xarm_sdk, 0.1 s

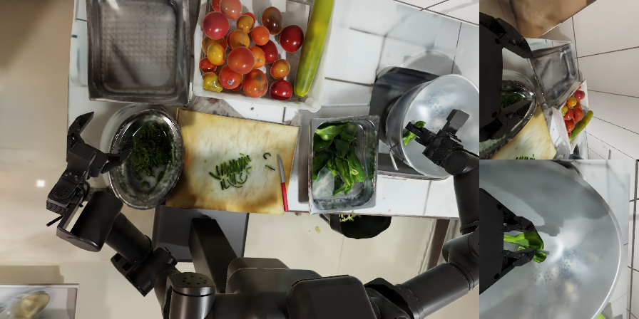R 500 -633 151, 32 -28 -90, -29 -94 19, 41. L 370 443 272, 75 -32 -59, -38 -92 2, 103. Camera 385 339 1195, -8 -26 -96, 14 -96 25
right.set_servo_cartesian([499.5, -633.5, 150.8, 168.3, -22.5, -12.7])
right.set_gripper_position(338)
left.set_servo_cartesian([370.4, 442.8, 272.5, 178.3, -54.2, -21.0])
left.set_gripper_position(850)

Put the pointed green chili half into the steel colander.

right.set_servo_cartesian([499.3, -638.3, 121.1, 167.5, -21.8, -12.4])
right.set_gripper_position(313)
